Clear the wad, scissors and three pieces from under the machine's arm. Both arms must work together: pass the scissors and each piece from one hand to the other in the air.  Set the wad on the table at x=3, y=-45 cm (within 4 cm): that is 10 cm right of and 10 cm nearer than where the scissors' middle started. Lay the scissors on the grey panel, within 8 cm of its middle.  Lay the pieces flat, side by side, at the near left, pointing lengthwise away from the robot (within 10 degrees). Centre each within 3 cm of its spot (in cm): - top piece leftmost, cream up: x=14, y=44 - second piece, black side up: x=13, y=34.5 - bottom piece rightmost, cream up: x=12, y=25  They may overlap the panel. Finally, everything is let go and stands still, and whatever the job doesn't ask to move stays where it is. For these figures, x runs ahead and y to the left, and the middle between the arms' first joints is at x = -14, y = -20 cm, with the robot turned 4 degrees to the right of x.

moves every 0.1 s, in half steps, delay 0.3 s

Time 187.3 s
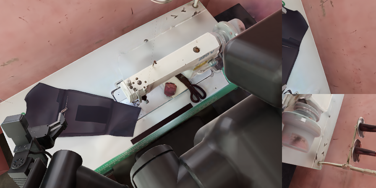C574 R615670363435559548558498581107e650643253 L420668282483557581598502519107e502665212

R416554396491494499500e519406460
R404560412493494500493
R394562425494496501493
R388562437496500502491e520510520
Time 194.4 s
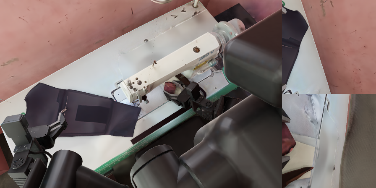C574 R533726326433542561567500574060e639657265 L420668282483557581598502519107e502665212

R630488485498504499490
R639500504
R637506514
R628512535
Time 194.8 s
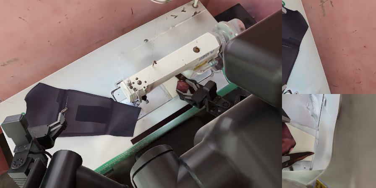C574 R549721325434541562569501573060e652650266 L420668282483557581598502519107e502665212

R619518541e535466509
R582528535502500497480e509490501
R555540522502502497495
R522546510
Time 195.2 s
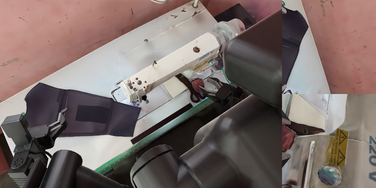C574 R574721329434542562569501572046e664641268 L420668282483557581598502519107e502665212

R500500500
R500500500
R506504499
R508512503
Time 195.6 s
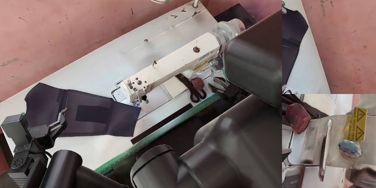C574 R583728333435542563570500572034e664641269 L420668282483557581598502519107e502665212

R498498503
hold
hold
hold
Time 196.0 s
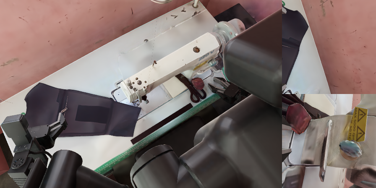C574 R584728333435542563569500572034e663641269 L420668282483557581598502519107e502665212

R501480496500500500510
R503460492497502501510
R488464489486518503520
R470474487477532506515
R451480487472538510519
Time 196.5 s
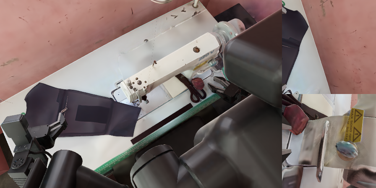C574 R583726333435542563570500572039e664640268 L420668282483557581598502519107e502665212

R448490487470540509512
R449492490472538510516e451518451
R450490493476536511511
R469492499487520506507
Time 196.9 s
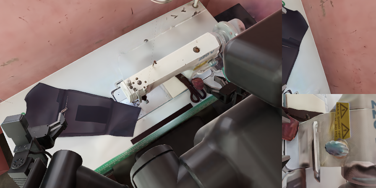C574 R577722331448551569584513553061e662638261 L420668282483557581598502519107e502665212

R486494500496506502500e493506500
hold
hold
hold
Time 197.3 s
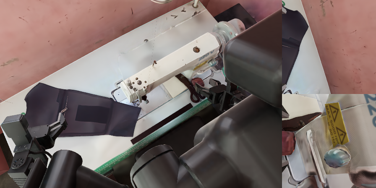C574 R570721329459558570591524534074e654641254 L420668282483557581598502519107e502665212

hold
R494524516
R490546529
R489548531
R492538526e489530538
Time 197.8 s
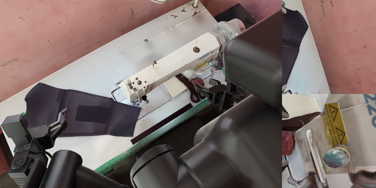C574 R570721330459558570591523534074e654642255 L420668282483557581598502519107e502665212

R496522514500500500460e502518530
R495506504500498500460
R498500499500500500460
R499500497500500500478
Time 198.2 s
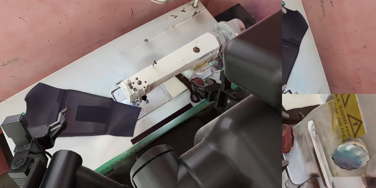C574 R568729334459558570591524533069e651648259 L420668282483557581598502519107e502665212

R499500497500500500481
R499502497500500500481
R501502498500500500481
hold
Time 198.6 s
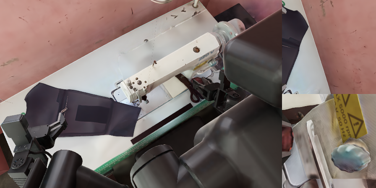C574 R568730335459558570591524534044e651648261 L420668282483557581598502519107e502665212

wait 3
R510486499503496499490
R520470499503494499490
R537476498515482496490
R548490496526470493490
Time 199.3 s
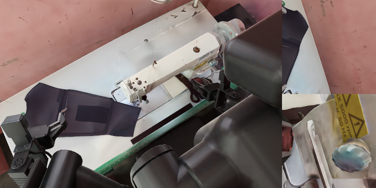C574 R568729334458558570591524534044e653647261 L420668282483557581598502519107e502665212

R558506493529464488490
R558508493529464488490
R551512495527468492490
R548520496523474491490
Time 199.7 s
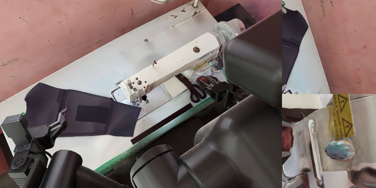C574 R574725334449550570585516550044e659643264 L420668282483557581598502519107e502665212

R531528501513486494490
R516532506506494499490
R501518506
R497506505
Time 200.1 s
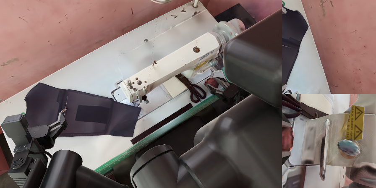C574 R584728332437541566573501568044e663642269 L420668282483557581598502519107e502665212

hold
hold
hold
hold
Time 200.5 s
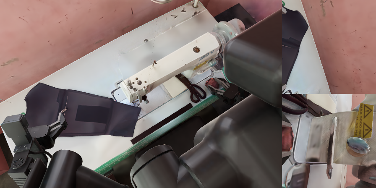C574 R585731333436540566572500570044e661644270 L420668282483557581598502519107e502665212

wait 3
R500500500500500500524
R500500500500500500524
R500500500500500500519
R500500500500500500506
hold
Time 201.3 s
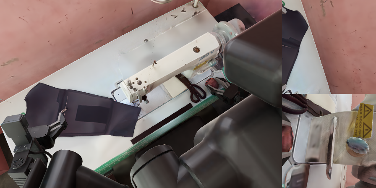C574 R585732333436540566572500570054e661644270 L420668282483557581598502519107e502665212

hold
hold
hold
R499474497
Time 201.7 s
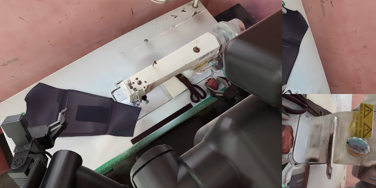C574 R585732333436540566572500570067e662644270 L420668282483557581598502519107e502665212

R501452496
R481442489493504493494
R462448482484508484494
R422454472474510481482
R402472466466512475485
R402472471470512480483e448540463
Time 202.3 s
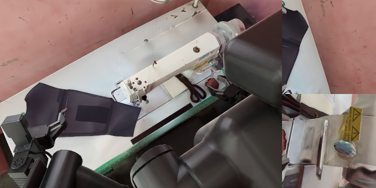C574 R582724332440546565573499568064e665639269 L420668282483557581598502519107e502665212

R415470484480510487490e435548464
R456484495490508493494
R481488504
hold
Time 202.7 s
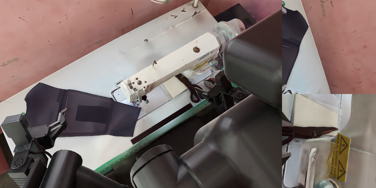C574 R566721325455569557578499562045e662641265 L420668282483557581598502519107e502665212

hold
hold
hold
hold
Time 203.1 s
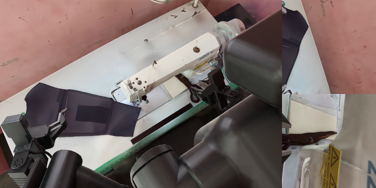C574 R562719325457571556580500560041e656645263 L420668282483557581598502519107e502665212

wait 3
R487520516500498500500
R475540531
R471544536
R473540530502498501500
R481536518
R485532512
R491518503500500500460
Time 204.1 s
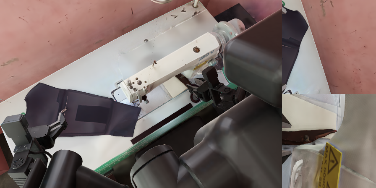C574 R558726330457571556579500561041e653650265 L420668282483557581598502519107e502665212

R494506501500500500460e499504512
R496500502500500500471e505502511
R497500501500498500471
R497500501500498500470
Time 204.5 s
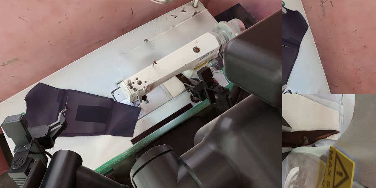C574 R556731332457571556579500561030e649653268 L420668282483557581598502519107e502665212

hold
hold
hold
hold
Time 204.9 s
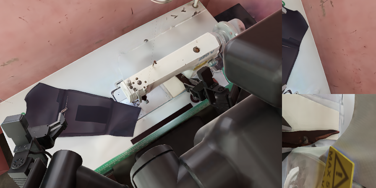C574 R556731332457571556579499561031e650653269 L420668282483557581598502519107e502665212

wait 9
R501478496501496503490 L539504492497514501494
R503456492501492503490 L578506484496528499494
R507456476502468501490 L613514474493538500487
R509468461500446500490 L631518469490546501490e551460397
R514480457501438498490 L640520466490548501485e548446385
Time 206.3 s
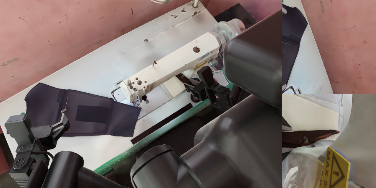C574 R556728332456571555578500563031e652652270 L425668282489557581599503512105e504664209

R509480458502438501490 L642522460487550501490
R505478460502436501490 L646522465488548499486
R500472464502436501490 L646522472488548499490e534434417
R492466468502436501490e518470582 L648522488491546499487e514430418
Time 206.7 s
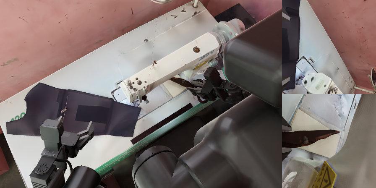C574 R558723324439571536551500586031e664644282 L451670277514561578598504479090e513657192

R488464468502438501490e508478575 L646528496488546499491
R476456467503438502490 L644528519491542499490
R468450465503438502490 L639528537494540501494e458476477
R444430461503448502490 L637528555497536501494e439500498
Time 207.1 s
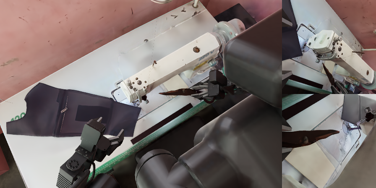C574 R558717315429571501502501600031e670637301 L483675274540566563584502446073e517646178

R427416459502456501490 L632530561496534499500
R425416462501468506490 L628526571498532499494
R434430473503480507490 L625524576501532503500
R464462486501490503490 L609520568502528501495
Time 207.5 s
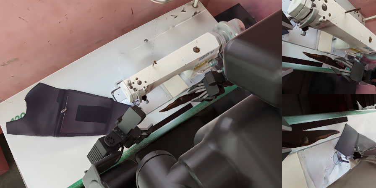C574 R552708308435572477468501595031e667637312 L505681282551570551571501429067e511644176

R481480492499496504490 L593516559500524500500
R497496498 L550508533500512500500
R498498496 L519498515e507512519
R498498496
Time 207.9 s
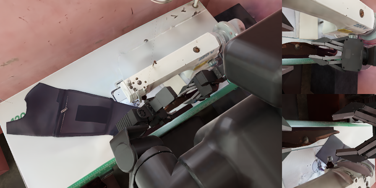C574 R542698303437571470457500590031e659644317 L528686294558571540556500417061e502654188

R498498496
R499498497
hold
hold
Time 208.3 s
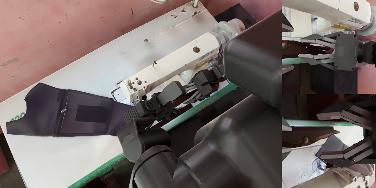C574 R542698304436571470457500590031e659644317 L532686297560571538553500415060e501658194

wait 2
L508518506
L517536511
L521544512
L519542511500502500500
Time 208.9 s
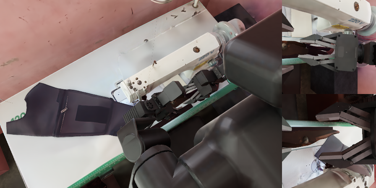C574 R542697303436570469457500590031e659644317 L532687298560571538553500415060e502658194

L514536507500502500495
L511532505500502500495
L506518502500500500460
L504506501500500500460
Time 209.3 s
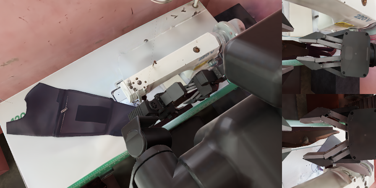C574 R542697303436571469457500590031e659644317 L535695300560571538553501415060e503658195

L503500502501500498460
L502498501501500498467
L503498499500500500466
L503498499500500500466
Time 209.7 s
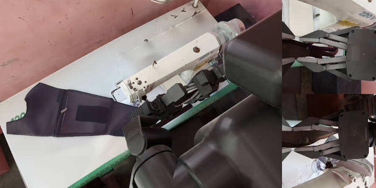C574 R542697303436571469457500590031e659644317 L536699300559571538553501415034e504659195

hold
hold
hold
hold
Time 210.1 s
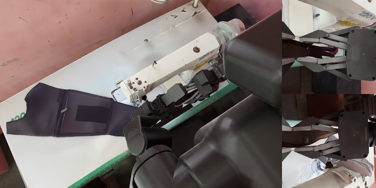C574 R542697303436571469457500590031e659644317 L536699300559571538553501415034e504659195

R498500499500500500526
R498500499500500500526
R500500500500500500523
R503504502501500498508
R503504502
R503504502
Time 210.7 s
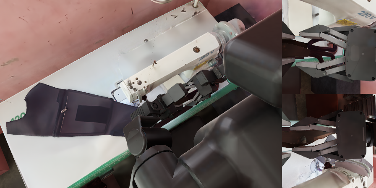C574 R541697303436570469456500590051e659644317 L536699300560571538553501415034e504659195

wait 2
R507474504
R512446508500502500500
R518446517499514504490 L467500481
R526464519499524504490 L436500460
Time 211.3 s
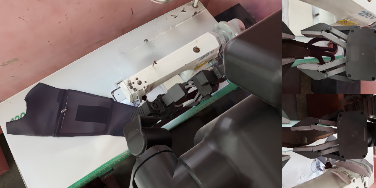C574 R542697303436571469456500590056e660643317 L536699300560571538553501415034e504658194

R536486519498532503480 L398508437
R537494520498534503485 L382508424
R536512519495536504478 L371510419
R531522518495536504485 L371512416
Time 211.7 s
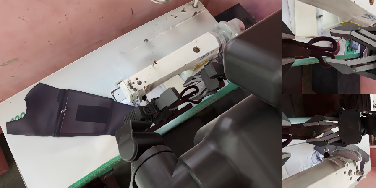C574 R545688307431569478468498595046e665639313 L529698296561570538552501415034e501655190

R519562518493534503479 L372512418
R505590518495530504486 L372512418496496502490
R487614527498538506488 L371512424496488502490
R472620539499548509494e442572404 L367514429496480502490
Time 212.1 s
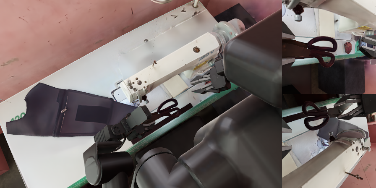C574 R550690313425566496493498600021e672635301 L506698281561569538552502415034e494644179

R462604549499558512493e422576393 L365518446497472501490
R457582561502564516500 L362522461497464501490
R458562556502558516500 L364528506499470502490
R462554549501550513500 L369532542500476500490
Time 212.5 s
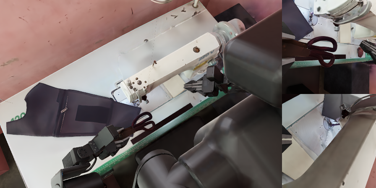C574 R548712321424562519523498597002e665644286 L481700267557570543559501419034e491638174

R477526528501528506500 L377532577502486501490
R490508508499508502500 L384532591502490501490
L389530599503492502490e428540615
L386528599502492504490
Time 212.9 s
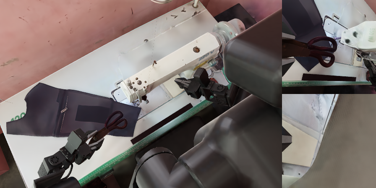C574 R541724332431555548557500582000e649654272 L456707269549571551573499432034e484642182

Re507500514 L395532596503492502490
Re508500517 L401536591503492502490
L436552561503494499490
L465562539
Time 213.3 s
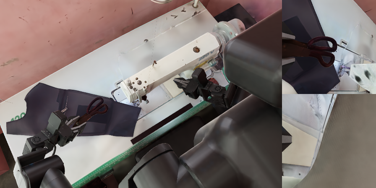C574 R540724332432555549559500581000e647655271 L435715285545571554577500436034e471648203

L486558517
L492540512
L492514509
L493498510
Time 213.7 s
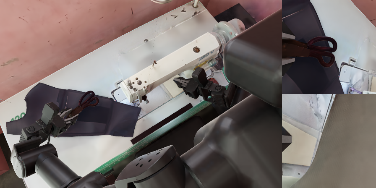C574 R540724333432554549559500581000e648655273 L425728294544571555578501437034e463649226

L496496507
hold
hold
hold
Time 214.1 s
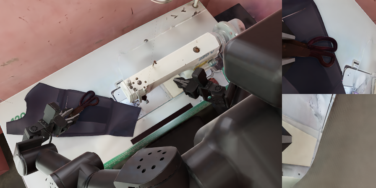C574 R540724332432554549559500581000e647656273 L424731295544571556578501438034e459645238

hold
R493518507 L498500499500500500518
R486534517 L498500499500500500518
R487530513 L493478496500500500517
R493510507 L497468491498500499506
R496506499 L497446479
R497508501 L496432473
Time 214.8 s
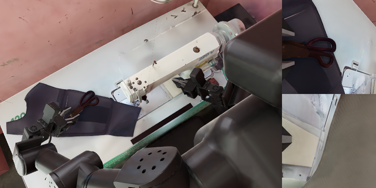C574 R539728334432555549559500581000e646657274 L423730296544570556579501438048e459645236

R498510499e501504517 L489420473
R498506499e502502516 L494454479
R498504499 L499488487
R501504498 L503504492
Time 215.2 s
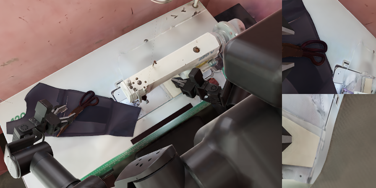C574 R538730335432554549559500581000e644658275 L422717295544570556579500438051e463648221

R501504498 L501502496
R501504498 L498502496
R501504498 L498502496
R501504498
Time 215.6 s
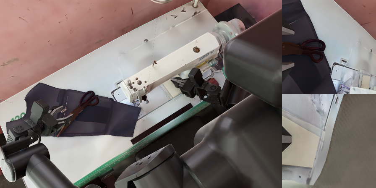C574 R538730335432554549559500581000e645658277 L422713293544570556578500438051e463647216

hold
hold
hold
hold
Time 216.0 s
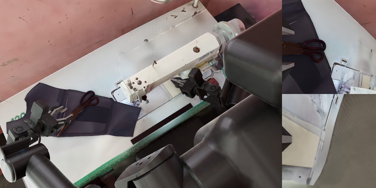C574 R538730335432554549559500581000e645658277 L422713293544571556579500438051e464647215

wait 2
R502502497 L527486484503502499500
R505500496 L553472468
R512500489 L583464444502506497500
R521500483 L602460433503508495500
R526500479 L608458428503508495494
R528500480 L608458428502506494494
R527500482 L612458433503506492493
